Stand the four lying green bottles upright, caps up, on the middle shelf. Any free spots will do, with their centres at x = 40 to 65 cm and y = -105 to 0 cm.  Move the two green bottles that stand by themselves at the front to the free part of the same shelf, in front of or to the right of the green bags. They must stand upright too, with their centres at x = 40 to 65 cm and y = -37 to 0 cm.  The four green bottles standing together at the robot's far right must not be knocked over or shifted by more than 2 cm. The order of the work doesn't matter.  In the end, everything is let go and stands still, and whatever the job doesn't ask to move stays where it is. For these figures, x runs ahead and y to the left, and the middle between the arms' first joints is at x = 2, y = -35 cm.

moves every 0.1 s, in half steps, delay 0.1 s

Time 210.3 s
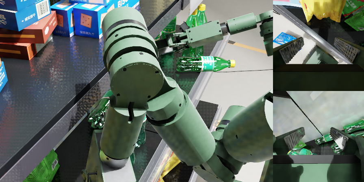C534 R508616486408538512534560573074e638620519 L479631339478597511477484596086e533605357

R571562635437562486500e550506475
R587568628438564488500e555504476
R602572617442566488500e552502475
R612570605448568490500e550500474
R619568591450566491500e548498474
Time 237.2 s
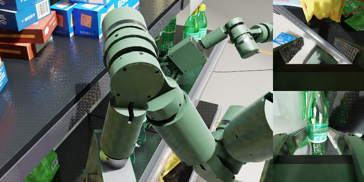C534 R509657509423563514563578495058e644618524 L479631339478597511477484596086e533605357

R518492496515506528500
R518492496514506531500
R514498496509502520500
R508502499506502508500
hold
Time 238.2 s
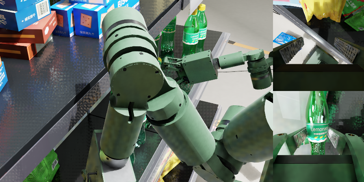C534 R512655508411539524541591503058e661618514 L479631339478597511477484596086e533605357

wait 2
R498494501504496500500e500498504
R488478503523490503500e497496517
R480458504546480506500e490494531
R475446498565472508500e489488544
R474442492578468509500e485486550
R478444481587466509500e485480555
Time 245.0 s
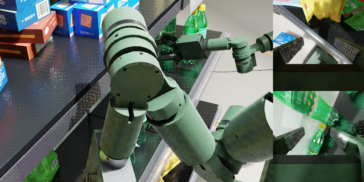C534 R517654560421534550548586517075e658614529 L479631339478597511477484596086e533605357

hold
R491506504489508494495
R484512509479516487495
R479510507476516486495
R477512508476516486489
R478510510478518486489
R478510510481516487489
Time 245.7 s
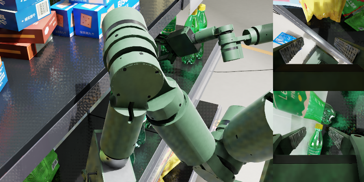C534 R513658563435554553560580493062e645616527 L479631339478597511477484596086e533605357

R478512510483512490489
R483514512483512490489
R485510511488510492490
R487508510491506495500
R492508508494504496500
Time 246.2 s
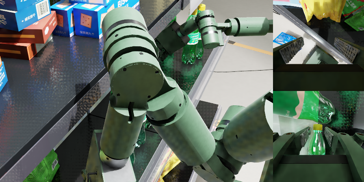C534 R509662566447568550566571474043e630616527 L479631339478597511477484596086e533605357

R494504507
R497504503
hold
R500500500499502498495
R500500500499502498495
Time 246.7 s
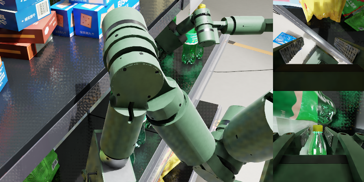C534 R508663567448570550566569471042e627616527 L479631339478597511477484596086e533605357

R497500499500500500489
R500500500500500500489
R500500500500500500489
R500500500500500500489
R500500500500500500495
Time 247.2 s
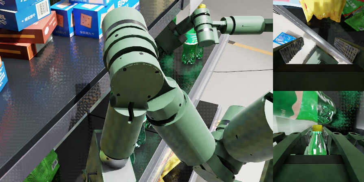C534 R508663567448570550566569471029e627616527 L479631339478597511477484596086e533605357

R500500500500500500495
R500500500500500500495
R500500500500500500505
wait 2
R502490495501502508500
R502478490503502516500
R506480489504502520500
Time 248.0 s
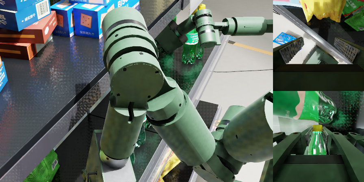C534 R508661566446567551562573471029e629617526 L479631339478597511477484596086e533605357

R508480488503502523500
R511484484503502521500
R511484484505504522500
R508484483505504522500
R509486481503502523500
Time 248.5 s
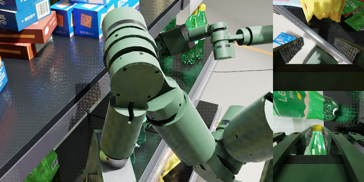C534 R509655563434551555544586474029e642619521 L479631339478597511477484596086e533605357

R510484483504502524500
R510486483505504522500
R508488483505504522500
R508488483503502521500
R507496490502500510500
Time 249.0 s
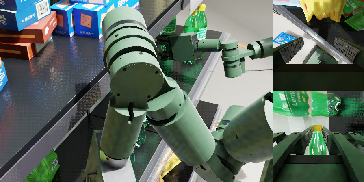C534 R511649558426532559522595477029e650621515 L479631339478597511477484596086e533605357

hold
hold
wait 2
R497490503506498499500e498498505
R493462510528492494500e501494522
R489430514556484488500e503486542
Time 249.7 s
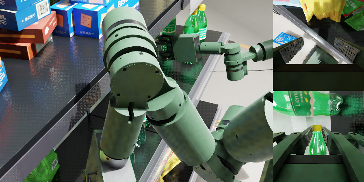C534 R511647558424527560521596484029e652620517 L479631339478597511477484596086e533605357

R484406509577478486500e507476560
R484394494591474484500e510468572
R489396474601474481500e512460576
R494408457606474482500e512454576
R501428443603474485500e514452570
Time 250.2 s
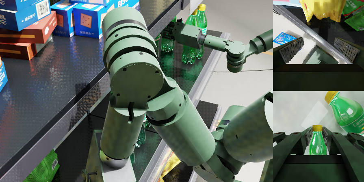C534 R508620554413492548529569566029e654612533 L479631339478597511477484596086e533605357

R512454438593478487500e512452562
R516476443578482489500e511456550
R515490454560486493500e509466535
R510498474535492495500e504480520
R505500491511498500500e501492508
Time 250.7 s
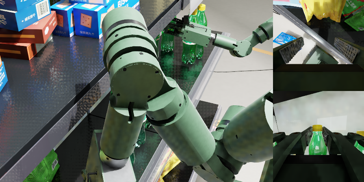C534 R510611539405476518518503598029e657601547 L479631339478597511477484596086e533605357

hold
hold
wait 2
R500512500
R500522500
R499522498
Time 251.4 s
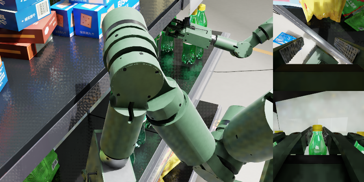C534 R511613539405475517518500598029e657601548 L479631339478597511477484596086e533605357

R499518498
R500512500
R500508500
R500506500
hold
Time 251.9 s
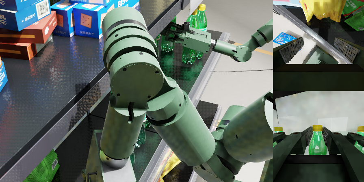C534 R511617539405475517518500598029e656602547 L479631339478597511477484596086e533605357

R500502500500500500540
R500500500500500500540
R504496498500500500537
R508494499500500500518
R514490498500500500506
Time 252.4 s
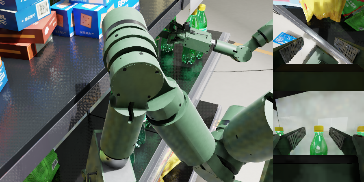C534 R511616539405475517518500598072e656602547 L479631339478597511477484596086e533605357

R521486497
R523486497
R523488497
R521488497
R521486497
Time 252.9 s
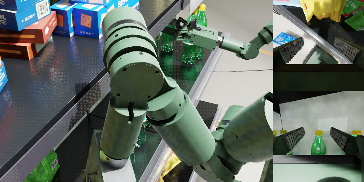C534 R517613538405475517517500598074e661599548 L479631339478597511477484596086e533605357

R516490497
R511494500
R504496500
hold
hold
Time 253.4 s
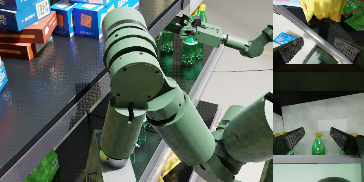C534 R520611537405475517518500598074e665597548 L479631339478597511477484596086e533605357

hold
R525554454500492489500e514498496
R591660350495474465500e545496482
R654712281490464452500e564492472
R642652323488472464500e549494476
R563556426495488485500e520496491
R510508489
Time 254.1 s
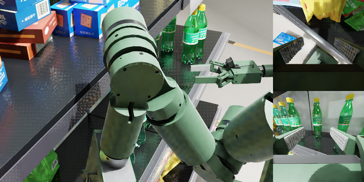C534 R546646500400503496496504600074e674596544 L479631339478597511477484596086e533605357

hold
hold
hold
hold
hold
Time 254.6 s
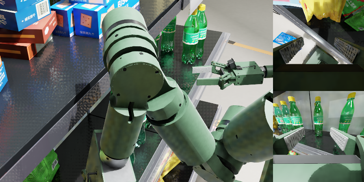C534 R547646499400504496496504600074e675596544 L479631339478597511477484596086e533605357

hold
hold
hold
hold
hold
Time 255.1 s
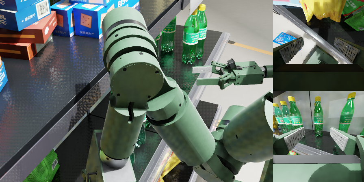C534 R547646499400504496496504600074e675596544 L479631339478597511477484596086e533605357

hold
hold
hold
hold
hold
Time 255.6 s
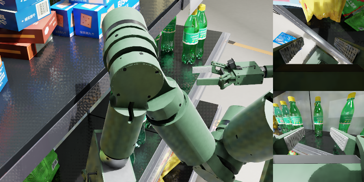C534 R547646499400504496496504600074e675596544 L479631339478597511477484596086e533605357

done
